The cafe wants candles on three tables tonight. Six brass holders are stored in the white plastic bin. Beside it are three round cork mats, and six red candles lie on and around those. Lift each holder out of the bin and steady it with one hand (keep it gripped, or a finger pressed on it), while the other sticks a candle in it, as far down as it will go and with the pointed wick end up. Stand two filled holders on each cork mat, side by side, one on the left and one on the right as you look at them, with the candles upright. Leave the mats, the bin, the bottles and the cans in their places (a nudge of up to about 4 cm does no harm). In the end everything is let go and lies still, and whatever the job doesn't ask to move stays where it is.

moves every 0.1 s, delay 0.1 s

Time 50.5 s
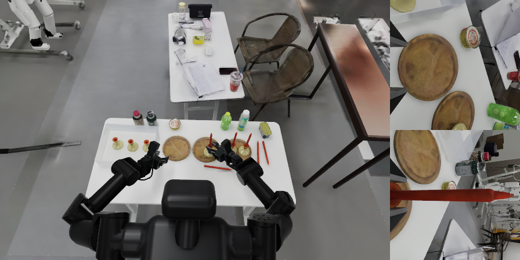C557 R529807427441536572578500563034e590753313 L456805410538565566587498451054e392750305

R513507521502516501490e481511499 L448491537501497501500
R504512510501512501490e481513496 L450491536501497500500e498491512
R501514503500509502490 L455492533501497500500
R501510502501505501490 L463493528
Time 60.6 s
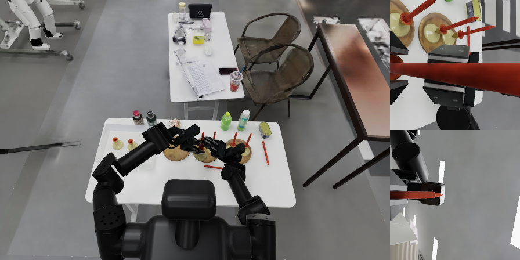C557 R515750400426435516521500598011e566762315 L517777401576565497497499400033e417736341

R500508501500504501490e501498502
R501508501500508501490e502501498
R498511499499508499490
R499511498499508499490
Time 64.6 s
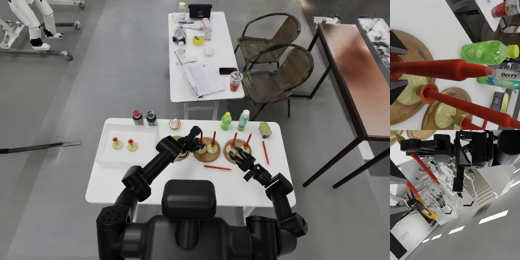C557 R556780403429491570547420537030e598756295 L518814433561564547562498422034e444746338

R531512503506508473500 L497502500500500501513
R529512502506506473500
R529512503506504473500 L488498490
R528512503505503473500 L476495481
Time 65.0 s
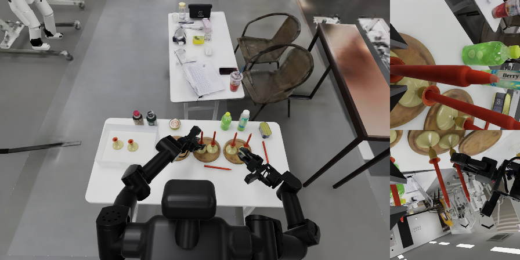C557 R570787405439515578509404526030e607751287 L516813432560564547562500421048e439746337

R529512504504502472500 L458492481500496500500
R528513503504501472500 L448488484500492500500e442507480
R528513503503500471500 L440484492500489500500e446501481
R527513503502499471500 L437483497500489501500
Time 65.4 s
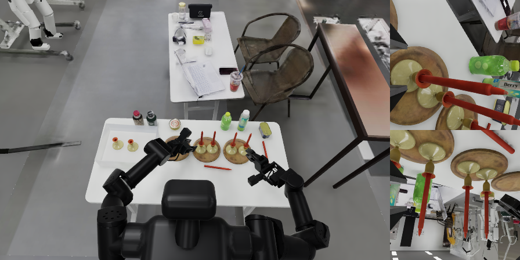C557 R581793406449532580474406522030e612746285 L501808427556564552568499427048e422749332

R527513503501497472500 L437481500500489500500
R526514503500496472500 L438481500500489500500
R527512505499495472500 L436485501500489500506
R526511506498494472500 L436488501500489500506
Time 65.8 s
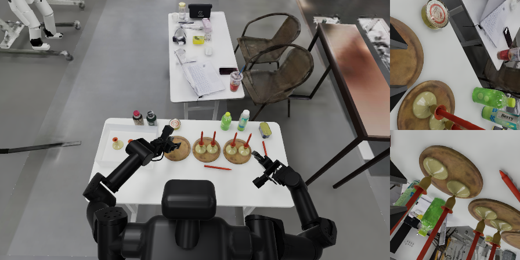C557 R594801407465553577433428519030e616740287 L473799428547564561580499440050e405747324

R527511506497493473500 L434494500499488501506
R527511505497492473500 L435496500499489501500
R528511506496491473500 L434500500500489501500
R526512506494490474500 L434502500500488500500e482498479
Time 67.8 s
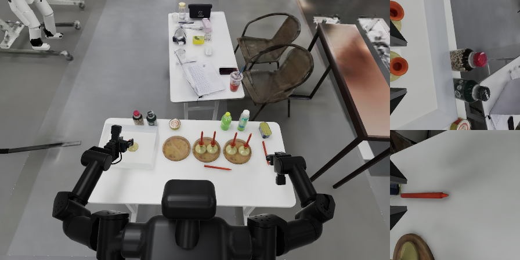C557 R620814411503582558400507496030e615733306 L406802431515564575598500480055e387743309

R499534516499500500495 L506522517500500499491
R500529516499501500495 L506519515500500499491
R500521515 L503517510500500500494
R499517512 L503517506
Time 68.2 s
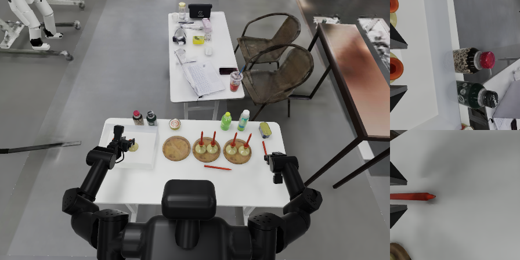C557 R620826416503582557400507496026e606738314 L407810436516565575598499480048e393745314

R501511509 L502514503
R500509507 L502512501
R500504505501500500475 L501506501500500500472
R499502502500500500475 L501502501500500500472
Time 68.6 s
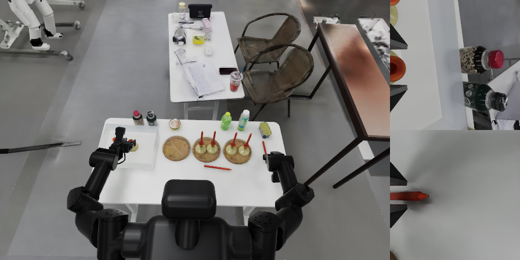C557 R620831420503582557400506496016e601739320 L407816437516565574598499480039e396747316

R500501500500500500485 L501499501501500500481
R500501500500500500490 L501499501500500500488
R500501499500500500490 L501500501500500500488
R500501499500500500490 L501499501500500500488
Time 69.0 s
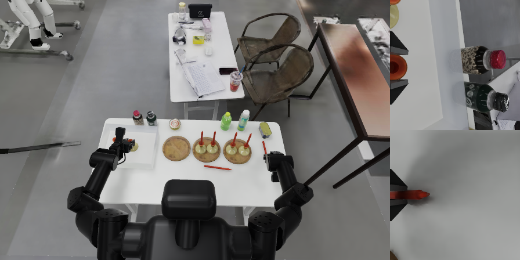C557 R620831420503582557400506496011e600739320 L407816437516565575598499480033e396747316

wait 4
R499483498498504504490 L500479500
R497465497496509508490 L500458500
R482454491495514514490 L498439502502505501490
R465454484494518518490 L498433501502510501490
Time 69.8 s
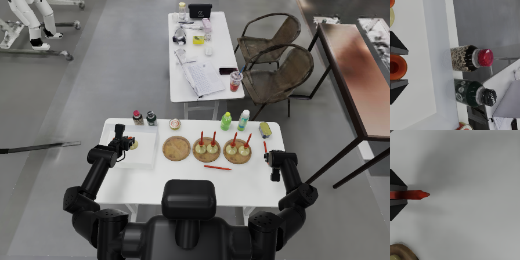C557 R618824417501585553400498506011e604737318 L409806436517566574598499479033e392744315

R454462475493518519490 L513440502501512500490
R451467470493519519490 L529449503501513500490
R449471468492519520490 L551471501501514500490
R450473467492519520490e493530469 L560487500501513500490
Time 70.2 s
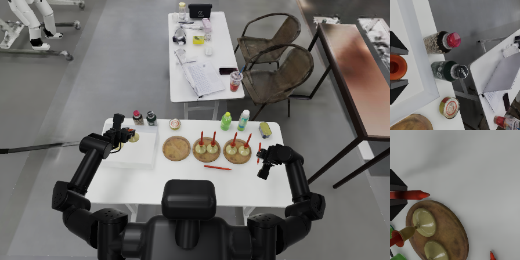C557 R599808407491589544410473535011e609739308 L417785436529565570593499463033e387736316

R448474469492519519490e487534467 L566500499500514500490
R446474468492519520490 L567502499500514500490
R443473473493519520490 L566507499500513500490
R441474477493519520490 L566512499500513499490
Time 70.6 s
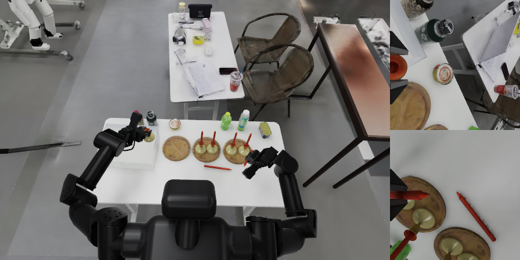C557 R575795394477590538438456565011e602753296 L445785436543565563583500444033e394738323

R437474487492519521490 L563520499500514499490
R435475496492519521490 L561525499500513500490
R434476509493519521490 L559529498500513500490e535514515
R434478518493519520490 L559531497500513499490e538513515
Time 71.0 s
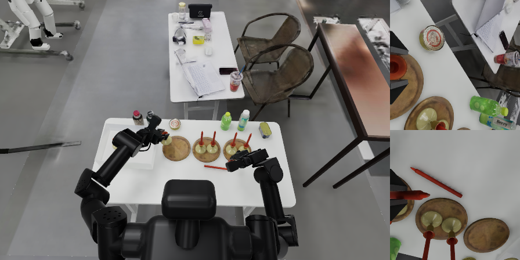C557 R550787392462585536474453584011e586763294 L469794435554565554570501429033e405742330

R436480529493519520490e459508527 L552531497499513499490
R437481535494518520490e465500532 L545530497499513500490
R442485540493518519490 L528526501500513500490
R441486542493518520490 L517526500499513500490
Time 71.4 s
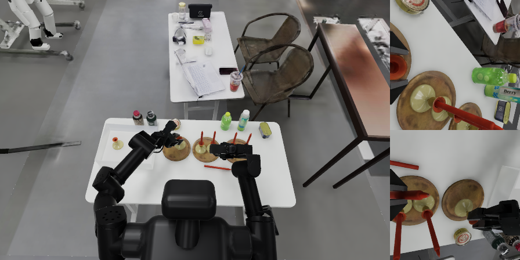C557 R529782403451578539507459591011e571766302 L486804434563564544557499418033e417744334

R442485543493519520490e456489534 L504523501499508501490
R443485542492519520490e467483535 L502517501500504501490
R445487541492518519490 L501513500
R445488540493518519490 L500511500
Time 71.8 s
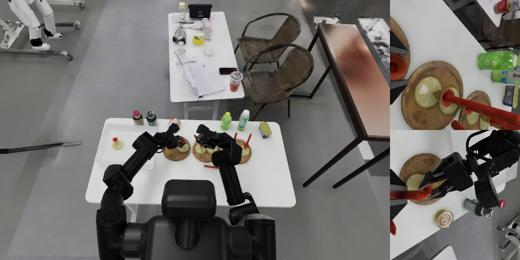C557 R504777422441565548547480586011e555762316 L489813434567564537548500412033e426744338

R457500530493518517490 L500506500
R468510521493516515490 L500502500
R479517511495509508490 L499502499
R486516507 L499502499
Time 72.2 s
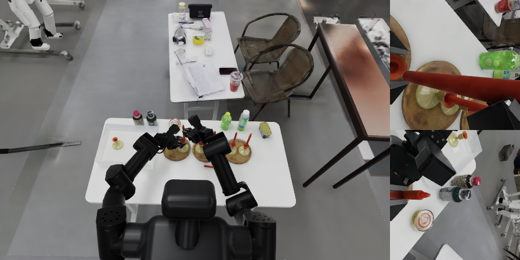C557 R489781431439557555567500574011e552756324 L489814434567564537548500412033e427744338

R492507505 L499502499
R497501503 L499502499
R499496502 L499502499
R500497501 L499502499
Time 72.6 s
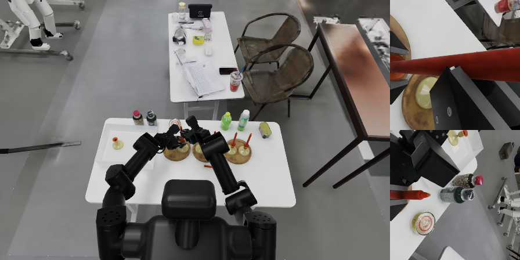C557 R487783432439558555567500574011e551755325 L489814434567564537548500412033e427744338

R500497502
R500498502
R500498501
hold
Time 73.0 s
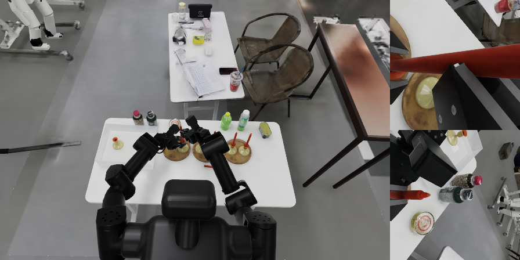C557 R487783432439557555567500574011e552755325 L489814434567564537548500412033e428744338

hold
R504503500501500501490
R508506500
R507510499
R503509499e515499501
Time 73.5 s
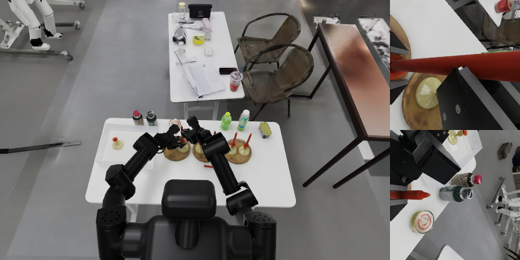C557 R489784432439556556567499574011e553756325 L489814434567564537548500412033e428744338

R501510499e517497503
R505510501
R501509501501504500490
R499509500501507500490
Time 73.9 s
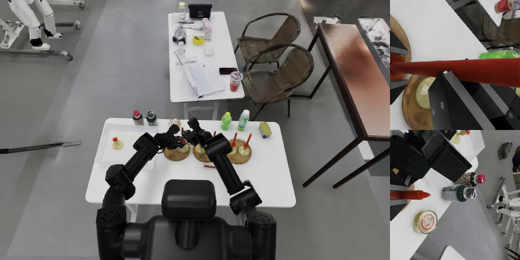C557 R490787433440556558569499572011e557756325 L489814434567564537548500412033e428744338

R498511497499508501490e503504495
R500512497499509500490e505503496
R503513498500507499490
R500511498500506499490
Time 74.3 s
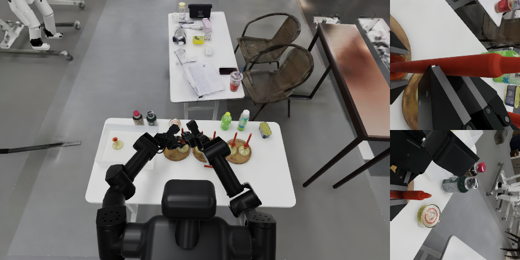C557 R489790432446555564576499565011e556757323 L489814434567564537548500412033e428744338

R500511499499504500490
R500511499e509497503
R501508499e512497504
R503504500
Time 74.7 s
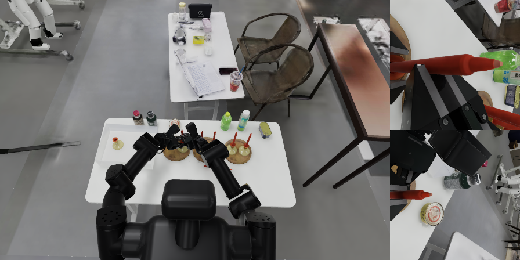C557 R488793432449555566579500562011e556758322 L489814434567564537548500412033e428744338

R502503499
R502504499
R502504499
R502503499
R502503499
R502503499
R501503499
R501503499
R501503499
R501502499
R501502499
R501502500
R501502500
R501502500
R501502500
R501502500
R501502500
hold
R501502500500500500520 L500500500500500500517
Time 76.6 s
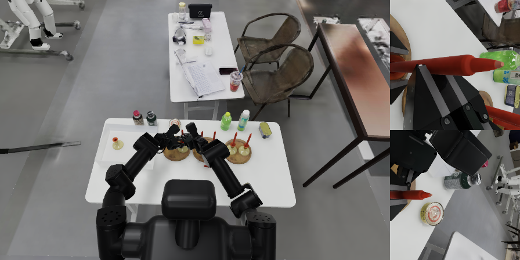C557 R488793432449555566579499562011e558757323 L489814434567564537548500412033e428744338

R501502500500500500520 L500500500500500500517
R500501500500500500516 L501497501500500500513
R495492502501500501505 L502492504
R496492502 L502492505
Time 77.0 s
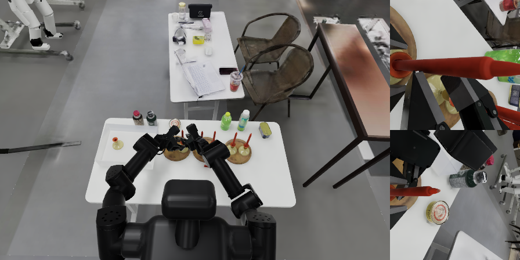C557 R490796431450557565579500561030e558757322 L489816433567566535548499412048e428744338

R497493502 L501495503
R499496501 L500498501
R509498489501499500500 L488496494
R519499478 L475493486
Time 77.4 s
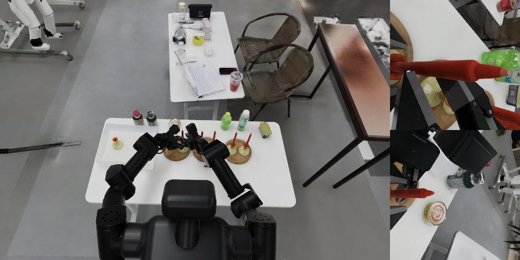C557 R489793431449555566578499562030e561758321 L488813433567565536547499412048e423744336

R533510467497493496500 L456490486500494500500
R538514462495487494500e554497487 L447487488500489500500
R545515464496486493500e558490489 L442484494500486500500
R547516464497486492500 L442482497500485500500
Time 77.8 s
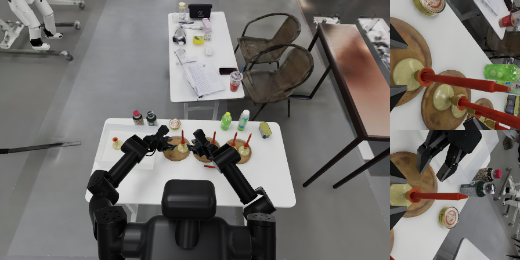C557 R503797417443561555568498573030e577758315 L469808429562564545559499419048e407744329

R547517466497485492500 L442481499500485500505
R548518467496485492500 L441482500500485501505
R552518473496486492500 L440485500500485501505
R553518477496486492500 L440487500500485500500
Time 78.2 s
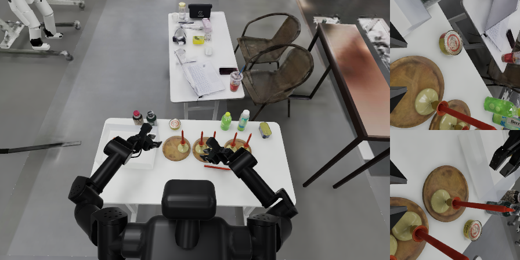C557 R521802404439569539550496586030e595751311 L446800431551564557575499434053e394742320

R556519483496486492500 L438493500499485500500
R558518488496486492500 L438496500499485501500
R557518493496486492500 L438499500500485501500e489500484
R553516496496487492500 L438502500500485500500e492501485
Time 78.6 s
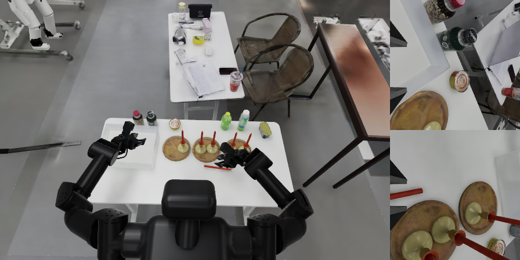C557 R540808398439576523532497595030e604744309 L424797432539564566586500449054e388739315

R544513499497488493500 L438507499499484500500
R537511501497489494500 L437509500499484500500
R520506501498494497500 L442508500500484500500
R506502502 L445510499499484500500
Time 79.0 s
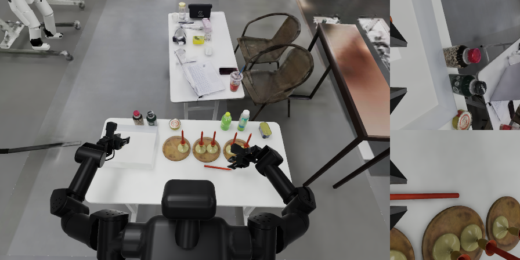C557 R557813397443582509515499599030e606740312 L397799433521564574596499472054e385739310

L455509499499486500500
L463507500500487500500
L482504500500493500500
L495503499
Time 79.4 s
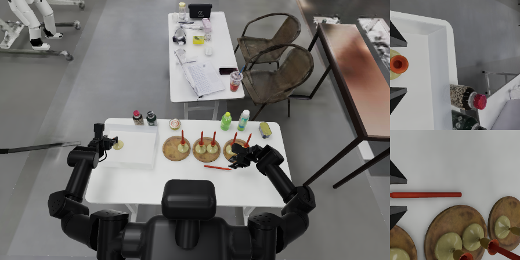C557 R557813397443582509515499599030e605740313 L382801433509564576599500489054e385739310

hold
hold
R492515501 L502511508
R485531502 L502520517
R481535500500500500495 L506522519500500499493
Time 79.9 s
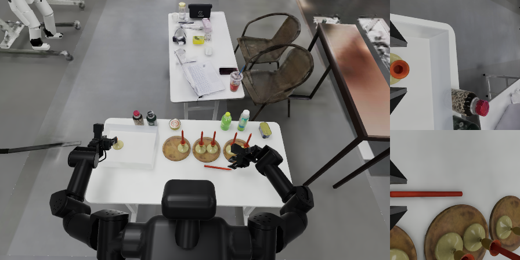C557 R554819397443582509515499599030e603742314 L382806435508565576599500489054e388741313

R484531500500500500495 L505519518500500499493
R487524500 L503517512500500500495
R489520500 L503516507
R492514501 L502514503
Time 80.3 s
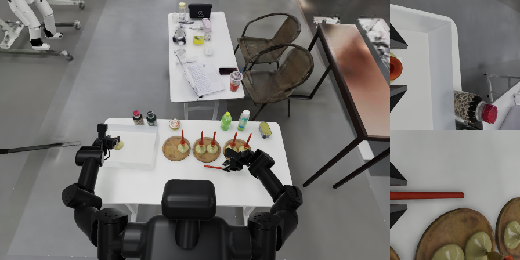C557 R549829398443582509514499599026e596746317 L383813440509565576599500489048e395742321

R494510501 L501512501
R497504501500500499475 L501506500500500500472
R499501501500500499475 L501501500500500500472
R500500501500500500485 L500500500500500500481
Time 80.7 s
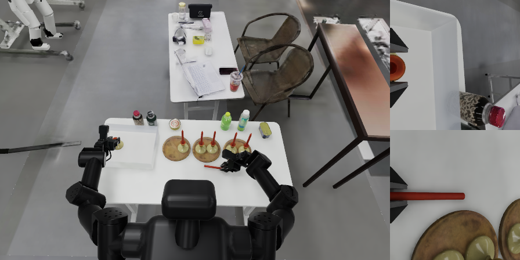C557 R547832398443582509514499599011e593747318 L383816440509565576599500489033e398743323

R500500500500500500490 L501500500500500500488
R500500500500500500490 L500500500500500500488
R500500500500500500490 L500500500500500500488
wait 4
R499484500503494500490 L500479500
R498467500506489500490 L500459500
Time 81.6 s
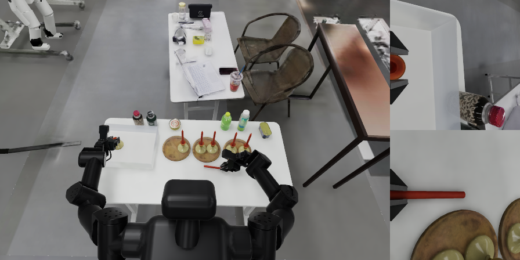C557 R547831398443582508513499599011e594747318 L383815440509565575599499489033e397742322

R491461504512482501490 L498441502502503500490
R484465504515476501490 L498438501501505500490
R479473503515475501490 L504441498501505501490
R478478504515476502490 L511444497502505501490
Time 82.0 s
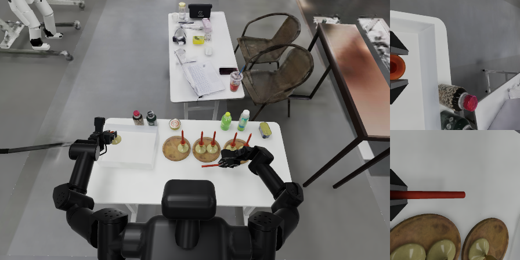C557 R542817398440580506485482597011e597743320 L384795440512565575599498485033e388737317

R477481504515476502490 L525459491501505501490
R477481505515476502490 L533473486500505501490
R477480506516476503490 L540481484500506500490
R476480506516476503490 L539482484500506500490
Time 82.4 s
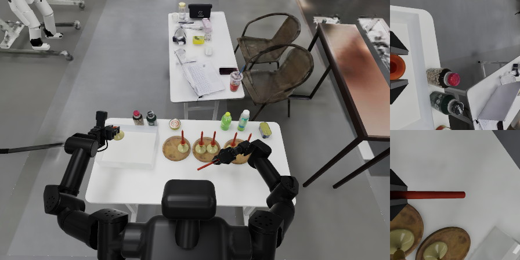C557 R532809399436577500450458576011e590740328 L397778435518565574597499478033e382733312

R476480506516477503490 L539484483501505501490
R475479507517477504490 L540485483501505501490e500507492
R477479507517477504490 L542491482500506500490
R476478507517478503490 L544494483500506499490
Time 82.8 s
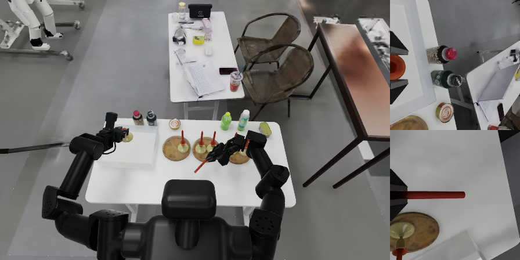C557 R523803400433574496433442547011e579734338 L411773429522565573596500472033e381734309

R476476508517478503490 L544502483500505500490
R476476507517477504490e462459523 L544507483500505500490
R477476506518475504490e474465516 L544513482500506499490
R472472505520473506490e491471510 L542517482500506500490
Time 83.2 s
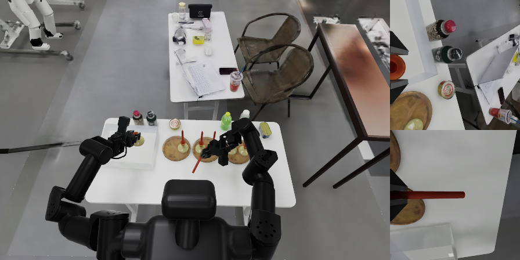C557 R513795403430571494429430510011e565720348 L430774421528564571593499464033e383739307

R473474503522471505490e504476506 L541522482500505500490
R480481500520474503490 L540524483500505500490
R481483503519478505490 L538528484499506500490
R477480502519477506490 L537530484499506500490
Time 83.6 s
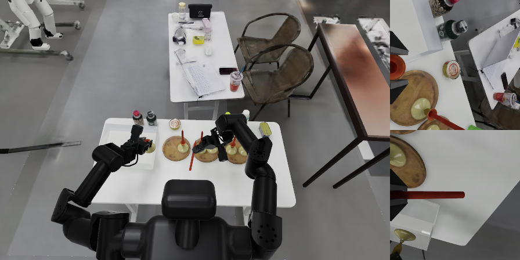C557 R502786405428568488440429463011e565712350 L445783415532564569591500458033e387745306

R476480501519478506490 L537530485500505499490
R476480502519479506490 L537530484499505499490
R477481502518479507490 L534529485499506500490
R477481502519479507490 L530526487500506500490
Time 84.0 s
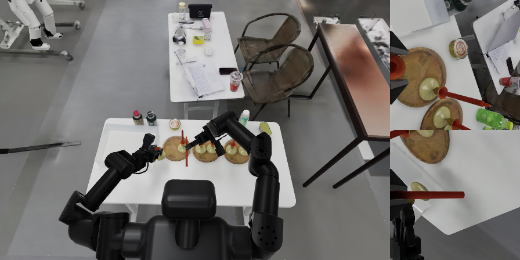C557 R493778406426565483463440429011e567708351 L459795410537564567587500451033e392750304

R476481502519479508490 L525523488499504500490
R476480501519479509490 L523521489
R477482502519480508490 L513511495
R475482500519480508490 L506505497
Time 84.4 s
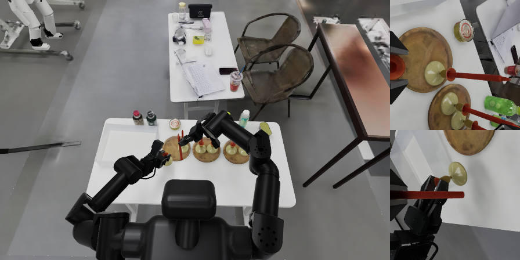C557 R483770407424562479494461408011e565707351 L467802405540565565585499448033e395753304

R473483500519480509490
R472485499519481509490
R473500495518483509490
R474513490517483509490
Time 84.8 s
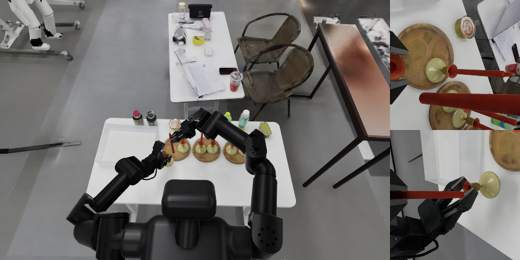C557 R472763408423559476524491403011e562708351 L467802406540565565585499448033e395753304

R480521487509490505490
R484520488502497501490
R492511494
R496504497
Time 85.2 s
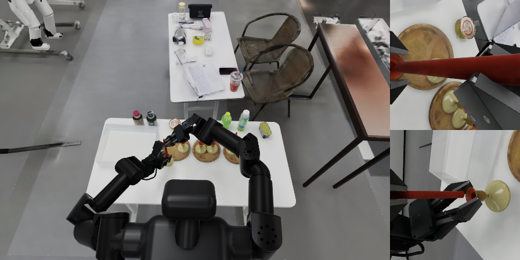C557 R466770404423558473532500405011e558712351 L467802406540565565585499448033e395754304

hold
hold
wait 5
R500486499498500504490
R500473499497501508490
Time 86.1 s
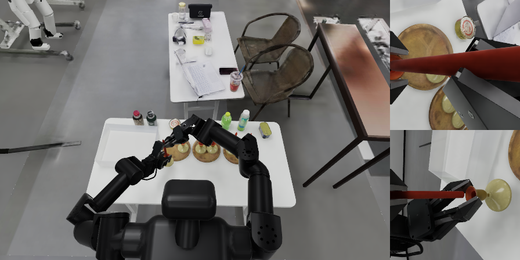C557 R466770403422557473532499405011e558713351 L467802406540565565585499448033e395754304

R501483501498501507490
R501499502499500505490
R500505500
R499503500
